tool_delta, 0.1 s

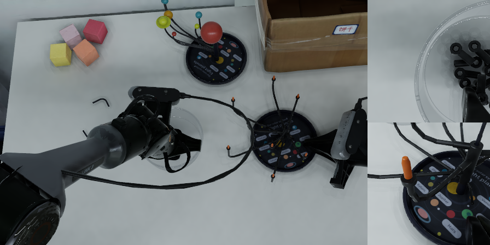R 144 868 332, -79 52 33, 38 0 92, 0. L -124 854 335, 2 97 26, 99 1 -13, 17. Camera 884, -10 91 41, 99 11 0

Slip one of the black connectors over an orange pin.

R493498501501497501500 L500500500500500500483
